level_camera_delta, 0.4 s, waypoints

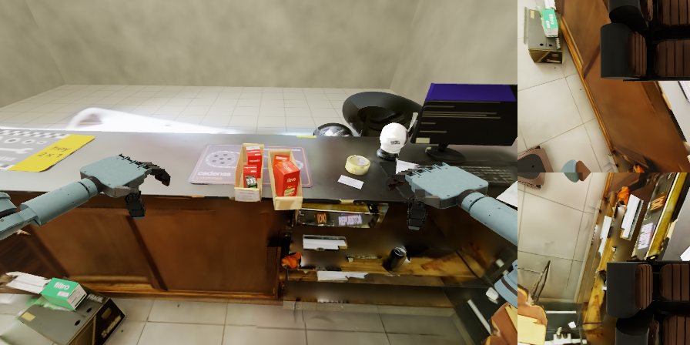R 406 426 424, 15 99 -5, -29 -1 -96, 117, tips -77 -52 121, -111 -181 110, -89 -198 103, -14 -81 61, 5 -92 53. L -317 428 457, -15 99 -4, -1 4 100, 116, tips -78 57 118, -104 186 106, -81 200 101, -12 83 62, 8 92 54. Base. Camera 646, 0 59 81, 100 0 0

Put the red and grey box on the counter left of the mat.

R500500500500501500501r500500500l500500500 L499501500500500501501t500499500r500500499l500500499 B520500500
